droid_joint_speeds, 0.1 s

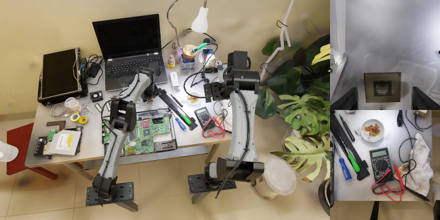R joints -12 77 99 -85 -6 -12, 273 -269 318, 46 0 -89, 3 -100 1, 98. L joints -25 152 141 -73 -6 -50, 485 21 21, 12 5 -99, 43 -90 0, 52. Camera -165 -22 972, 51 -3 -86, -11 -99 -2

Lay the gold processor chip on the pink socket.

[0.00, 0.00, 0.00, 0.00, 0.00, 0.00, 0.00, 0.00, 0.06, 0.01, -0.01, -0.01, -0.01, 0.48]
